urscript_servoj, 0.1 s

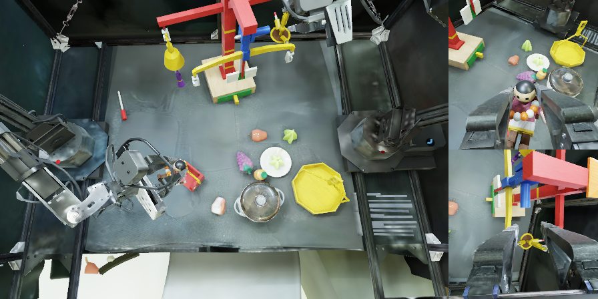R joints -20 -22 -2 -5 74 -43, 136 -140 412, 29 56 -78, 83 26 50, 28. L joints -47 -5 27 -112 -74 69, -120 97 253, 49 -76 -44, -81 -57 9, 24. Camera -257 -3 828, 29 0 -96, -2 -100 0
servoj([-0.3487, -0.3792, -0.0316, -0.0874, 1.2909, -0.7524]) # right
rq_move(144) # right
servoj([-0.8287, -0.0823, 0.4651, -1.9532, -1.2833, 1.1985]) # left
rq_move(158) # left

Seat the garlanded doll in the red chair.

rq_move(143) # right
servoj([-0.9217, 0.0684, 0.3411, -2.0205, -1.4922, 1.1482]) # left
rq_move(255) # left
